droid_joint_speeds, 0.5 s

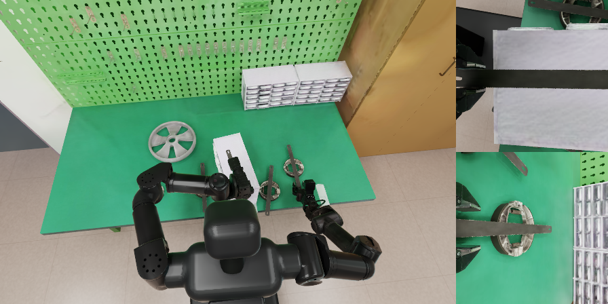R joints 9 -59 33 -92 -60 -7 -17, 459 -399 28, 87 2 -49, 3 -100 0, 45. L joints -81 19 -94 -118 169 -22 83, 331 -76 227, 5 -9 -99, 23 -97 10, 23. Camera -119 5 1371, 52 -2 -85, -6 -100 -2

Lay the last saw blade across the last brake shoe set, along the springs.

[0.06, -0.14, -0.04, -0.17, -0.09, 0.02, -0.07, 0.58, 0.00, 0.00, 0.00, 0.00, 0.00, 0.00, 0.00, 1.00]
